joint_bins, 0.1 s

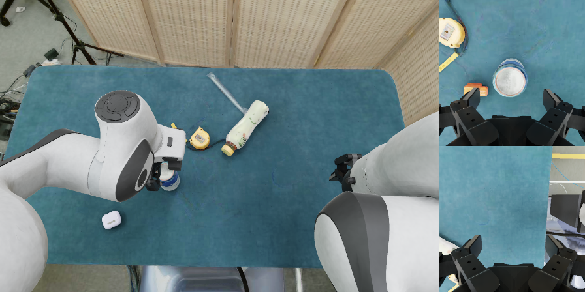R joints -1 -42 0 -154 -1 113 44, 329 -256 317, 1 -2 -100, -100 -1 -1, 85. L joints -3 -4 -10 -146 -1 142 33, 437 147 162, 0 0 -100, -100 1 0, 85. Camera 228 -19 855, 37 1 -93, 3 -100 0

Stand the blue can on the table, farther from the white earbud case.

128 128 128 128 128 128 128 255 128 129 128 128 128 129 128 255
